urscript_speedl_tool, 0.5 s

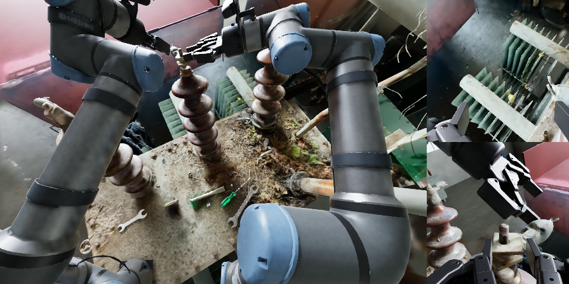R -69 358 446, -94 34 5, 13 24 96, 38. L -185 395 518, 25 80 54, 91 0 -42, 87. Camera 857, 2 92 39, 100 -2 0

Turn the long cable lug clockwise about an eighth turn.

speedl(in_tool([0.000, 0.000, 0.000, 0.00, 0.00, 0.00]), a=5) # right
rq_move(145) # right
speedl(in_tool([0.040, 0.024, 0.028, -0.20, -0.01, 0.27]), a=5) # left
rq_move(2) # left
